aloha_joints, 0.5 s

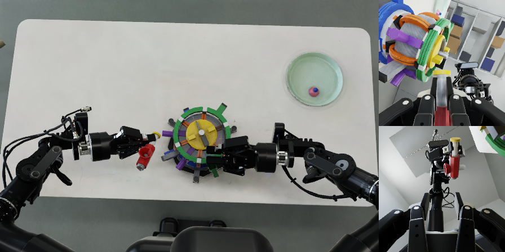R joints 76 -43 -23 93 -6 46 31, 295 -16 302, 0 100 -7, -48 -6 -88, 42. L joints -39 54 -19 -82 16 -52 -7, 338 146 231, 23 -93 -27, 38 -18 91, 14. Camera 140 29 1358, 21 1 -98, 5 -100 0
[-0.685, 0.942, -0.330, -1.431, 0.283, -0.910, -0.126, 0.16, 1.325, -0.747, -0.396, 1.619, -0.098, 0.799, 0.538, 0.47]

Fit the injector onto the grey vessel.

[-0.735, 0.904, -0.239, -1.516, 0.212, -0.905, -0.197, 0.00, 1.207, -0.612, -0.254, 1.579, -0.133, 0.748, 0.491, 0.49]
